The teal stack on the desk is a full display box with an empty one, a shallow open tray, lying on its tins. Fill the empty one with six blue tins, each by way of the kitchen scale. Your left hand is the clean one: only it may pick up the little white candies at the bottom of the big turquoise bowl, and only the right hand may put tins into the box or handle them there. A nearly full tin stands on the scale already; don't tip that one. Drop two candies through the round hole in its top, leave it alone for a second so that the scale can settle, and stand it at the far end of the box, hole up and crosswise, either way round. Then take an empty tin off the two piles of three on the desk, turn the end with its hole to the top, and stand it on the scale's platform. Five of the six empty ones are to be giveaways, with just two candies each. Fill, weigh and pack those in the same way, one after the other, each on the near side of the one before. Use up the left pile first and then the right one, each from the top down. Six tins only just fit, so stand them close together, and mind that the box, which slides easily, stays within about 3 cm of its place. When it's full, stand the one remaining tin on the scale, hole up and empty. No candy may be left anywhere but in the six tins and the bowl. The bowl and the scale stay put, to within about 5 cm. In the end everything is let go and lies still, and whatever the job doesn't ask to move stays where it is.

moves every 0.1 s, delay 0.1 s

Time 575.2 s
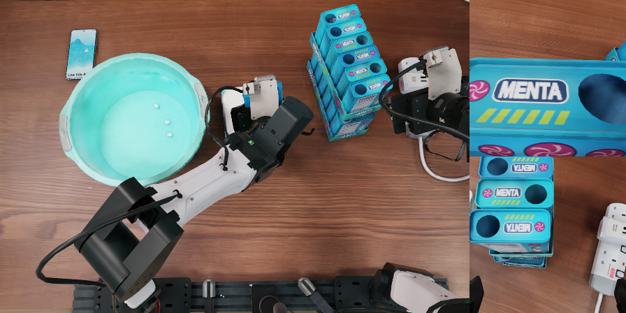C573 R580665335483577561596498529087 L514691346501557582599487508080

L465503526519486518490
L471506516512488517490
L482508507507491513490
L494505503507494508490
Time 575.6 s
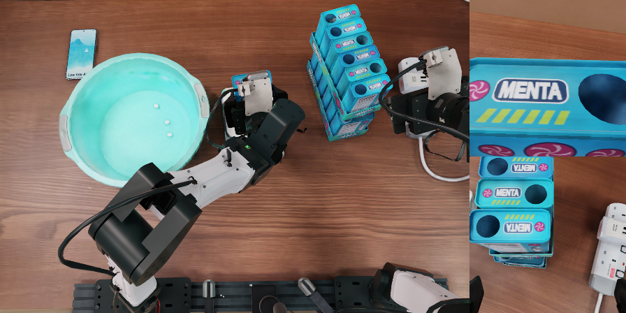C573 R580665335483577561596498529087 L509694353488542590599496515080

L500505501507495505490
L500507499505496505490
L500504498503497505490
L499503499502497504490
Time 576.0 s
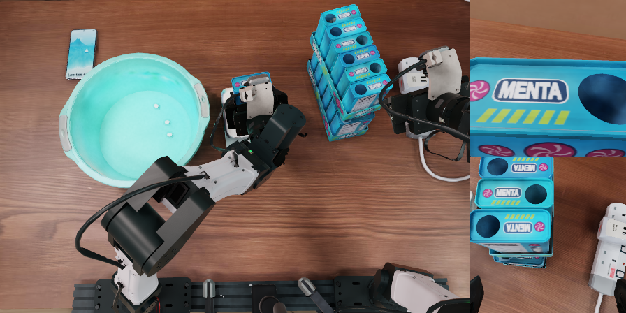C573 R580665335483577561596498529087 L509696353485537592598497517080

L497504500502497503490
L498506500502497503490
L497507500501498503490
L498507500501498503490
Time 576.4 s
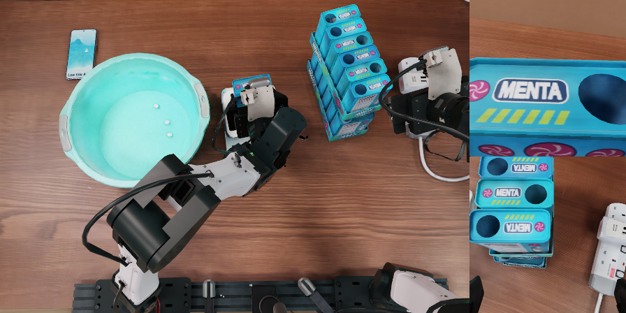C573 R580665335483577561596498529087 L509698353484536592598497518080

L498503500502498503490
L498501501501498503490
L498499500501498503490
L498498500501498503490
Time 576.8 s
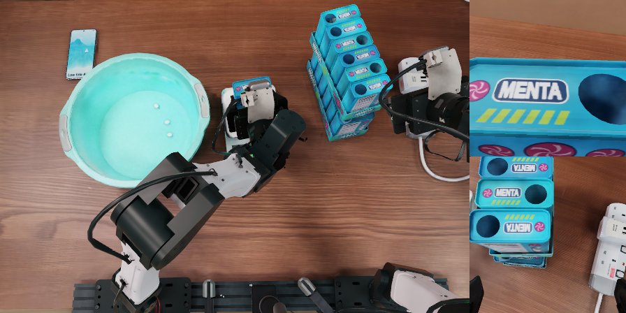C573 R580665335483577561596498529087 L509699353484536592598497518080

L498498500501498503490
L498498500501498503490
L498499500501498502490
hold
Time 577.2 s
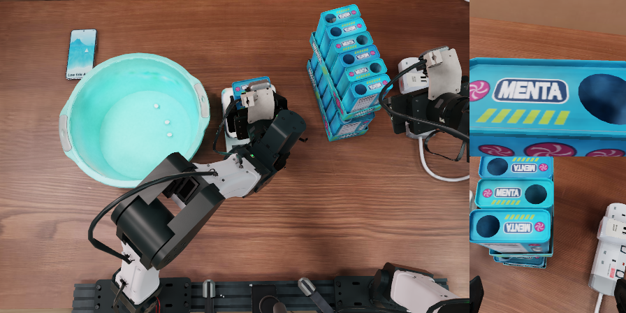C573 R580665335483577561596498529087 L508699353482535592598499519080

hold
L501498501
L502498501
L502498502
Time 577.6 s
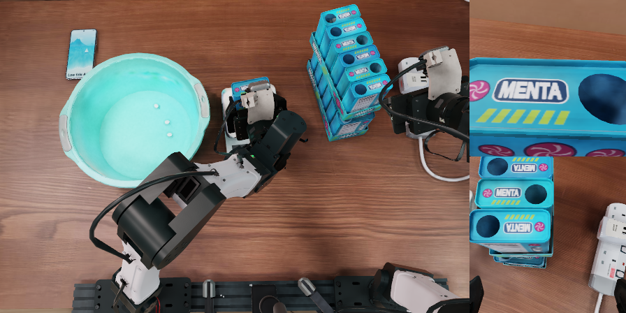C573 R580665335483577561596498529087 L508699353481535592598500520080

L502498502
L502498502
L502497502
L502497502
L501502502
L501507501500499499490
L501511501
L500510501
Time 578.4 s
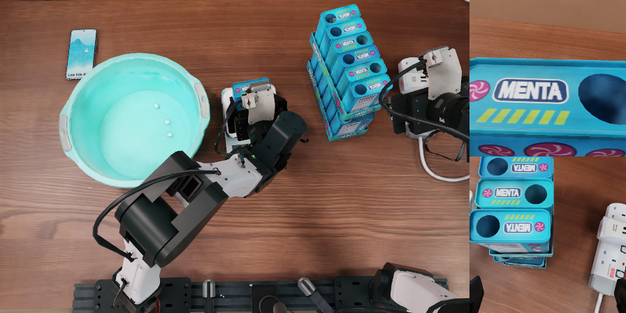C573 R580665335483577561596498529087 L508702353481536591598501520080

L501506501
L500504501
L500502500
hold
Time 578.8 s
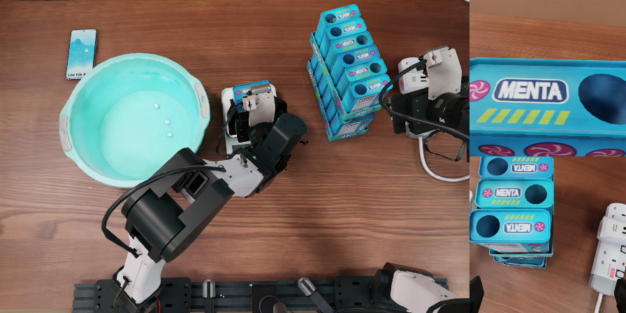C573 R580665335483577561596498529087 L509704353481536592598501520080

L499500500501499499514
L499499500501499499510
L499499500501499499508
hold
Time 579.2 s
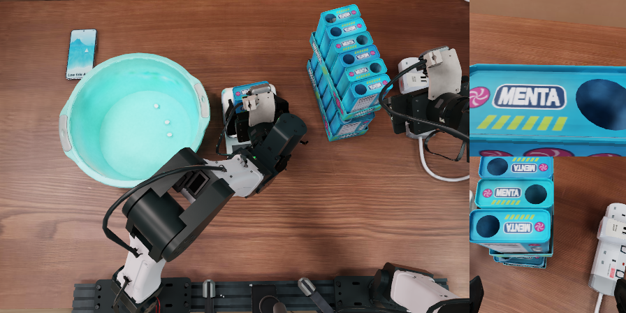C573 R580665335483577561596498529087 L508704353480535592598501521088

hold
hold
L502489496502500497500
L503477492504501495500
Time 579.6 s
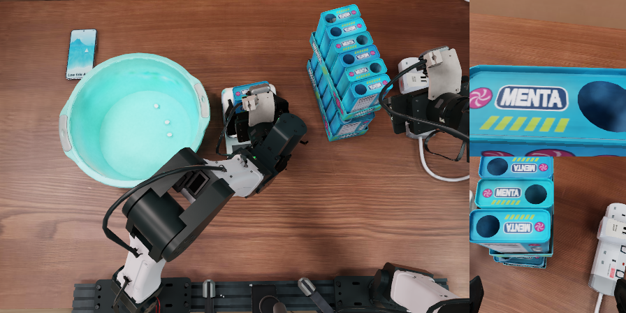C573 R580665335483577561596498529087 L508704353480535592598500521088

L501462492506501493500
L497449494507501492500
L495450492507500492500
L495460489505500494500
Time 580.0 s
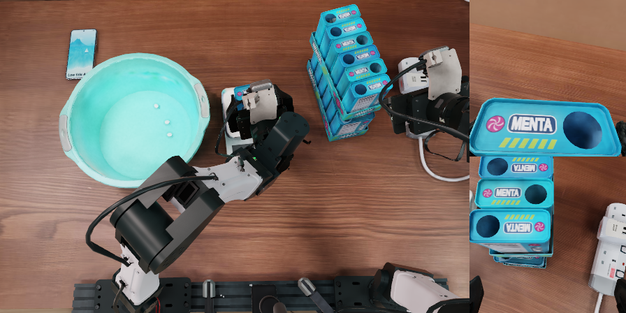C573 R580665335483577561596498529087 L510690353484529594597489520088

L497472480503499497500
L499478473
L498486478
L495490487
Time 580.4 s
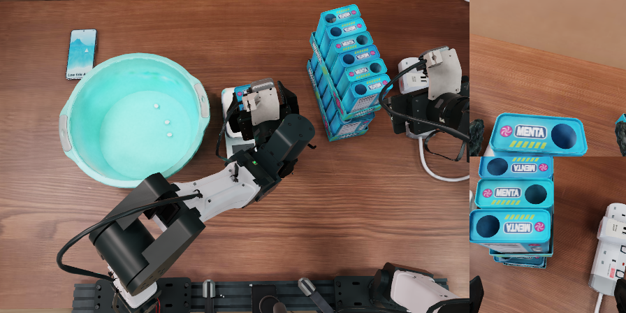C573 R580665335483577561596498529087 L513682347485527595597486519088

L491496494
L491499495
L492499495
L492499495
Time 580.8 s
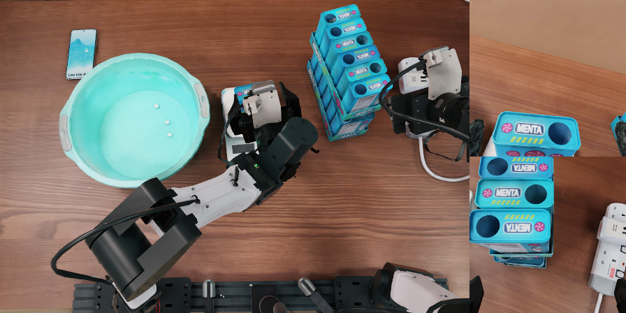C573 R580665335483577561596498529087 L512682346484526595597486520088

L495498497
L497498498
L498500499
hold
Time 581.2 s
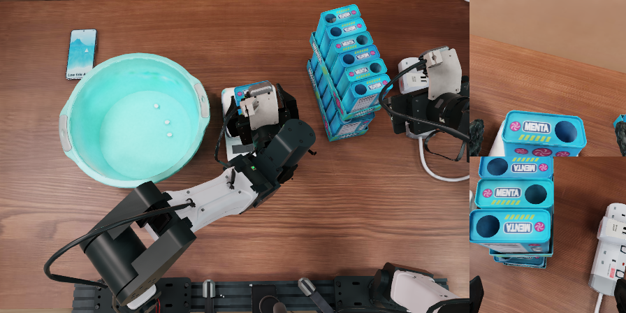C573 R580665335483577561596498529087 L511681345484526595597486520088

hold
hold
hold
hold
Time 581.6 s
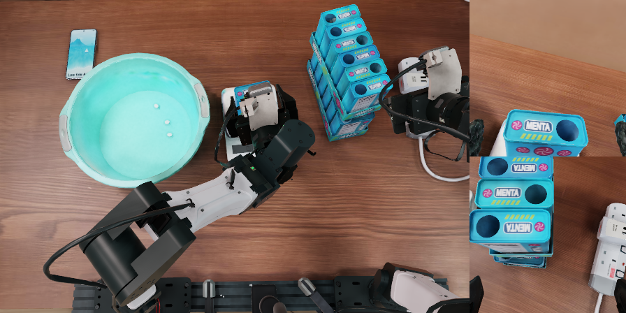C573 R580665335483577561596498529087 L511681345484527595597486520088

hold
hold
hold
hold
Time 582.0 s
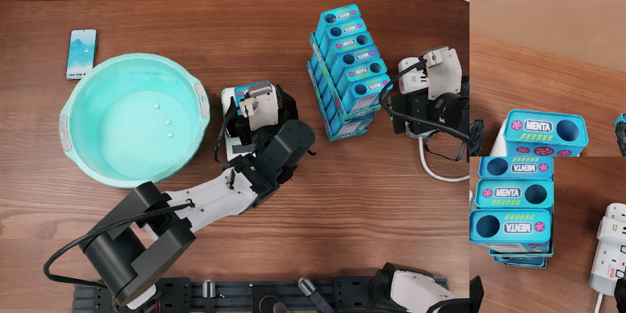C573 R580665335483577561596498529087 L511681345484527595597486520088

hold
hold
hold
hold
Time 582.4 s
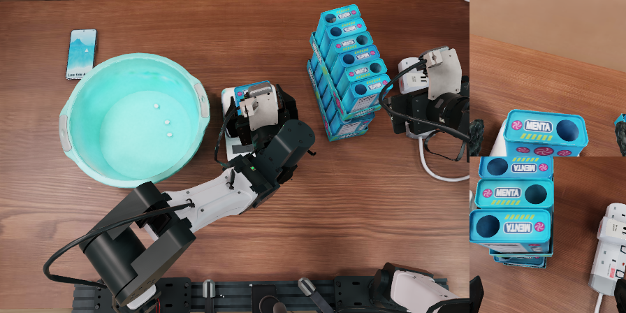C573 R580665335483577561596498529087 L511681345484527595597486520088

done
